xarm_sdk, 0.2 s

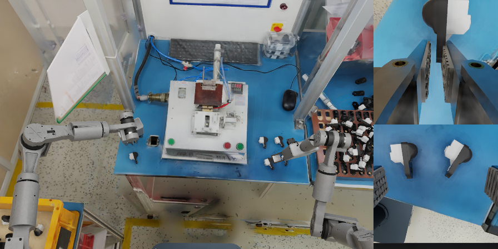R 457 -347 90, 17 5 -98, 26 -97 0, 81. L 551 275 42, 16 10 -98, 51 -86 -1, 10. Camera 0 17 1302, 45 2 -89, 1 -100 -2
right.set_servo_cartesian([457.1, -347.4, 89.5, -179.9, -10.3, 14.8])
right.set_gripper_position(850)
left.set_servo_cartesian([551.3, 275.2, 41.9, -179.5, -11.0, 30.3])
left.set_gripper_position(102)

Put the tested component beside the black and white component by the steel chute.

right.set_servo_cartesian([443.5, -314.3, 58.7, -180.0, -14.0, 18.9])
left.set_servo_cartesian([551.2, 275.3, 41.8, -179.5, -11.0, 30.3])
left.set_gripper_position(44)
